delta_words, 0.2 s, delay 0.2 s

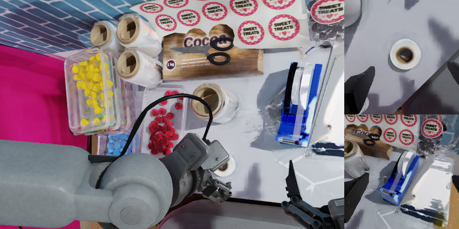R 11 457 -17, -21 61 76, 97 3 24, 100. L -207 618 -60, 1 100 0, 68 0 -74, 86. Camera 701, -45 89 9, 89 45 0

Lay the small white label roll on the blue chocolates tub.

R right 0 tipaway 0 close 1 L left 1 down 11 away 1 tipaway 0
